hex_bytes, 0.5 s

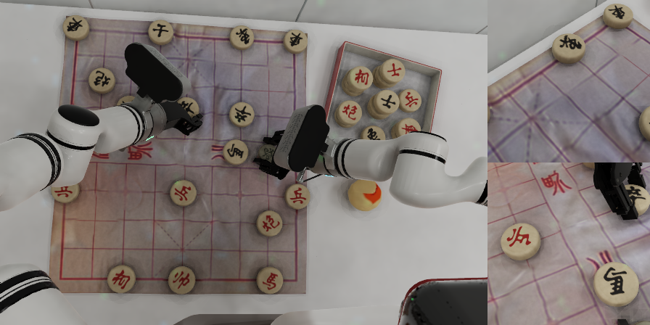R 139 850 168, -46 86 21, 41 0 91, 36. L -8 849 243, 35 87 36, 71 0 -70, 45. Camera 870, 11 98 17, 99 -11 0

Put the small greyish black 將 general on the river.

7FF8027FB8008008001247FE7F87FE80F80A802113
